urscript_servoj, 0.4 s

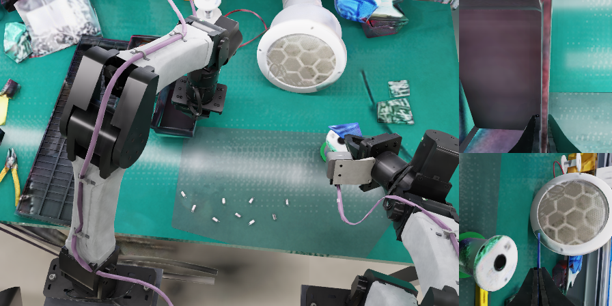R joints -14 63 20 5 -40 -106, 296 -199 134, 73 48 -48, 50 10 86, 0. L joints -23 124 92 -63 -7 -20, 364 111 51, -3 15 -99, -6 -99 -15, 4. Camera -69 -7 840, 41 4 -91, 10 -99 0
servoj([-0.2383, 1.1021, 0.3409, 0.0907, -0.6938, -1.8431]) # right
rq_move(254) # right
servoj([-0.3952, 2.1648, 1.6066, -1.1015, -0.1243, -0.3429]) # left
rq_move(244) # left

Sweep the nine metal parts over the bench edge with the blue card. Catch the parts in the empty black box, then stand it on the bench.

servoj([-0.2329, 1.1001, 0.3550, -0.0307, -0.6765, -1.8625]) # right
rq_move(255) # right
servoj([-0.3977, 2.1175, 1.6315, -1.1426, -0.1225, -0.3450]) # left
rq_move(255) # left
